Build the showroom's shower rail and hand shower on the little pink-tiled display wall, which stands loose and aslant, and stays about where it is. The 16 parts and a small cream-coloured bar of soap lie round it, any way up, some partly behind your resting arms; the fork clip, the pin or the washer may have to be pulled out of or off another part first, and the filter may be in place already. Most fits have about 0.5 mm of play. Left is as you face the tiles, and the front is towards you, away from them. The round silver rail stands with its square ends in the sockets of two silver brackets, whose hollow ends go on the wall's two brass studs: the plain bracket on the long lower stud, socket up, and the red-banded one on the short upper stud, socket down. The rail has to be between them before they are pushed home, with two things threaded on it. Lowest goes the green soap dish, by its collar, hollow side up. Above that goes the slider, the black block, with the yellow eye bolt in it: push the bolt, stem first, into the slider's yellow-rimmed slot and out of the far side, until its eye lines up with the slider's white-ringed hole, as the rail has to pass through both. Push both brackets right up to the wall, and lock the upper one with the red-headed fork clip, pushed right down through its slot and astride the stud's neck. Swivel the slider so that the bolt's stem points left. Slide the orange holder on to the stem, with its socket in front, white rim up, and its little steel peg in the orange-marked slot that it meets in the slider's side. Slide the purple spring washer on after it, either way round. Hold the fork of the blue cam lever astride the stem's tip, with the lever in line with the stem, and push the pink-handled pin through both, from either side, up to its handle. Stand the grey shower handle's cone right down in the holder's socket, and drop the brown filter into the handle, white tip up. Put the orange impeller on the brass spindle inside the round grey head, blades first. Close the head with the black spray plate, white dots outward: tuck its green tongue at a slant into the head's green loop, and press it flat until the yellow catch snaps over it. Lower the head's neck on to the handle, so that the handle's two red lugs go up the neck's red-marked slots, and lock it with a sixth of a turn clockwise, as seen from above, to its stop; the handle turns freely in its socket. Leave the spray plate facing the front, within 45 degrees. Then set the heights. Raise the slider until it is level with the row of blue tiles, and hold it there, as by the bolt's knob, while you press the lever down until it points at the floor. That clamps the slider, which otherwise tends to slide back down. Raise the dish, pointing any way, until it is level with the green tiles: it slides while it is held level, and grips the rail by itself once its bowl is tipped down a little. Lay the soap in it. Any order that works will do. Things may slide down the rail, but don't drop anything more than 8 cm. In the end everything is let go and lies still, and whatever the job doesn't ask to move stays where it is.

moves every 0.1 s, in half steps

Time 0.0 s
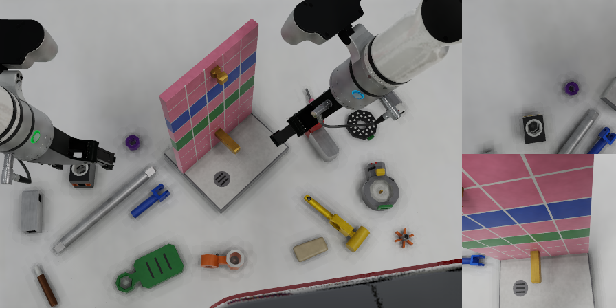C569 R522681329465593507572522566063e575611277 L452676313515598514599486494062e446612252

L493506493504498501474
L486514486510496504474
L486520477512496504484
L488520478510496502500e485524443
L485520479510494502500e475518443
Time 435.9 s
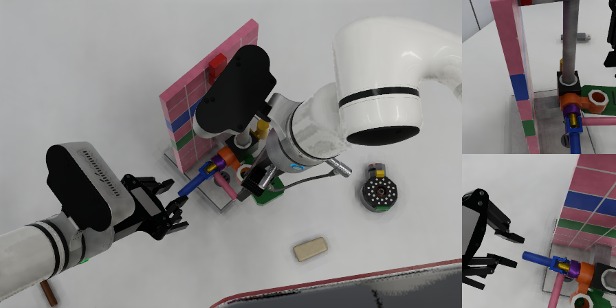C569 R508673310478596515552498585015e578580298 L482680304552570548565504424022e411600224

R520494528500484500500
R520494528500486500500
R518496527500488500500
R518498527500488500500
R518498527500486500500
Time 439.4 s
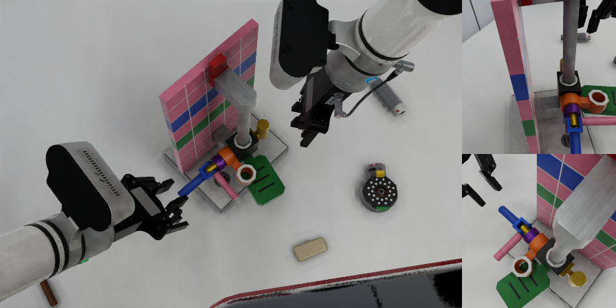C569 R523672328473596505510498600015e588578298 L482680305552570548565504424022e411600224

hold
hold
hold
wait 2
R494508501502500500514
R486518502502500500514
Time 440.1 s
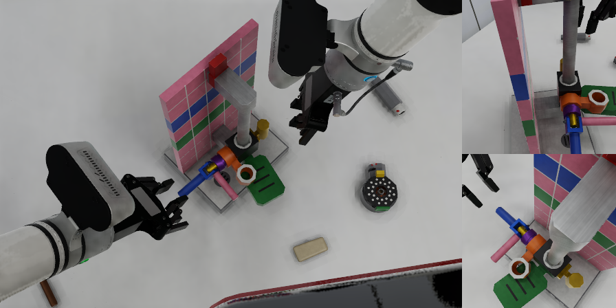C569 R522672329473596505510497599023e588578298 L482680305552570548565504424022e411600224

R480524499502500500510
R478524498
R478524498
R484520499502498498500
R486518498
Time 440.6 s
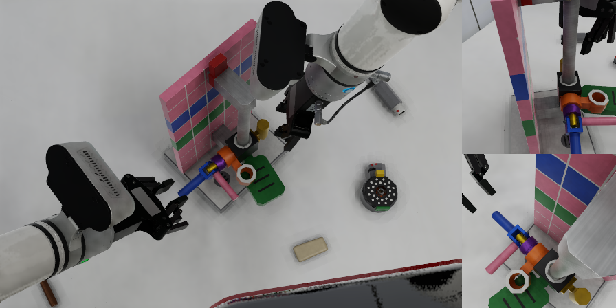C569 R518678329474596507510496599029e583581297 L482680305552570548565504424022e411600224

R488518500
R490520500
R490518498
R490516498
R492514499502500500500
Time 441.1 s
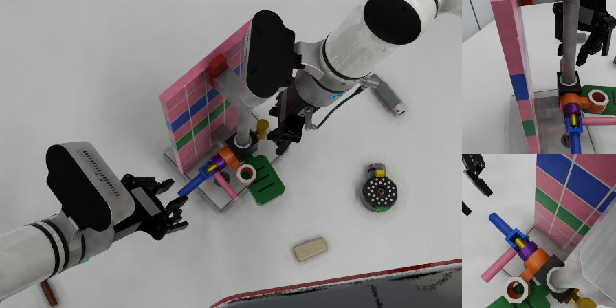C569 R515681330474596507510495599029e580584297 L482680305552570548565504424022e411600224

R492514499
R494514499
R496512499
R496510499
R496510497
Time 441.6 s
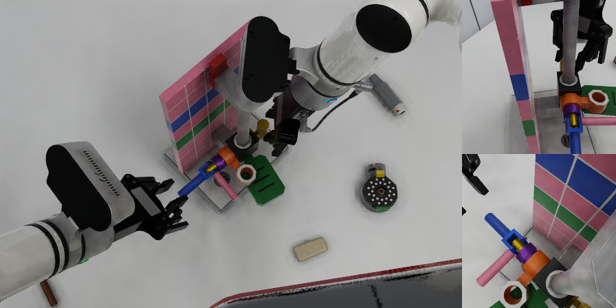C569 R514684330474596508510494599029e578585296 L482680305552570548565504424022e411600224

R496510497
R496510497
R498508498
R498508498
R498508500
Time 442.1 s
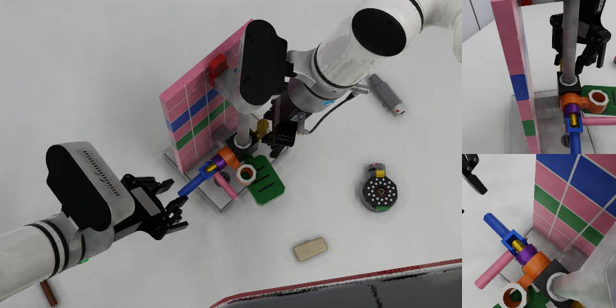C569 R514686330474596508510494599029e577586296 L482680305552570548565504424022e411600224

R498508498
R498508498
R498508498
R498510498
R498510498
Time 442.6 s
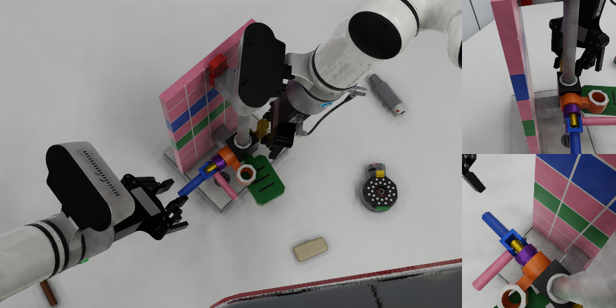C569 R514687330474596508510494599029e576587296 L482680305552570548565504424022e411600224

R496508497
R496508497
R498506498
hold
hold
hold
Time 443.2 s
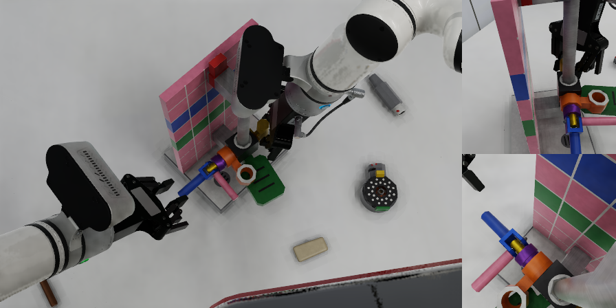C569 R513688330474596508510494599029e576588295 L482680305552570548565504424022e411600224

R498502500500500500471
R500502498500500500471
R500500500500500500482
R500500500500500500484
R500500500500500500484
R500500500500500500484
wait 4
R500496500498500502490
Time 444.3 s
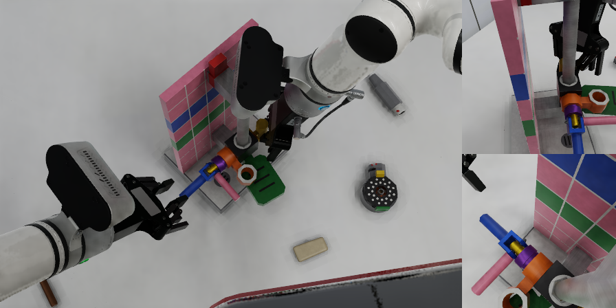C569 R513688330473596508509495599017e575588295 L482680305552570548565504424022e411600224

R500494500493500505490
R500494500491500507490
R498494500491500505490
R498496500495502503490
R498494500
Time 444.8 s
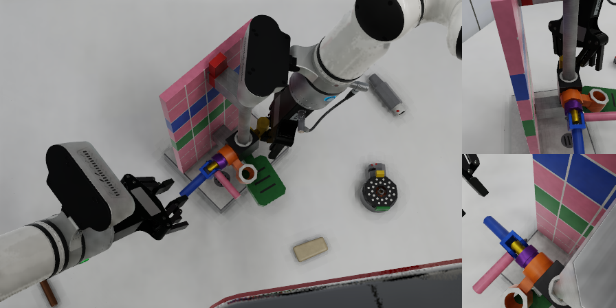C569 R513687330470595502509500600017e575588295 L482680305552570548565504424022e411600224

R498494500
R500492502
R500492502
R500492502500498500490
R498492502
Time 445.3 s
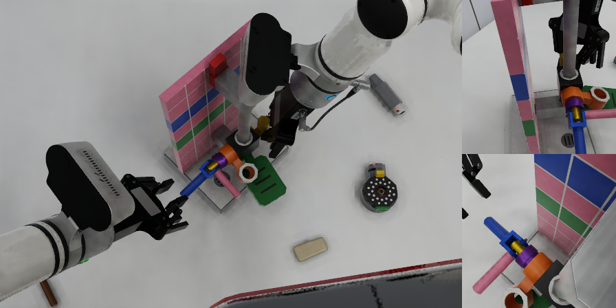C569 R513686330470595502508500600017e576587295 L482680305552570548565504424022e411600224

R498492502
R498492502
R498492502
R498490502
R498490502
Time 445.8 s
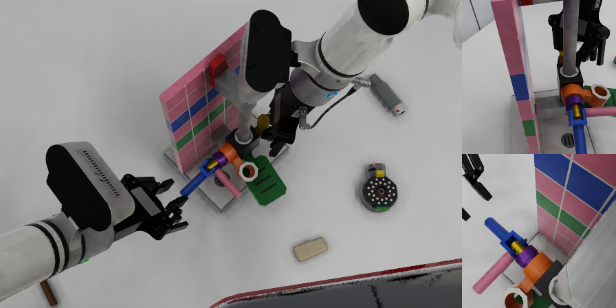C569 R513685330470595502508501600017e576587296 L482680305552570548565504424022e411600224

R498490502
R498490502
R498492502
R498492502
R498492502500498500490
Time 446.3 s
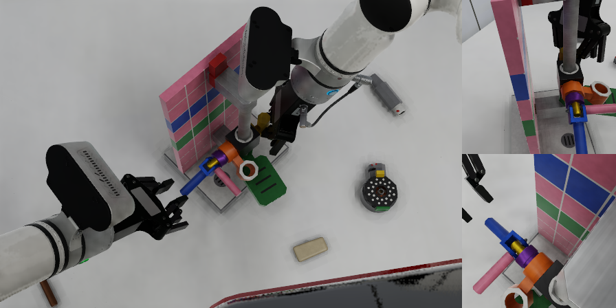C569 R513683330470595502508500600017e577586296 L482680305552570548565504424022e411600224

R498490502
R498490502
R498490502
R496490501
R498492502
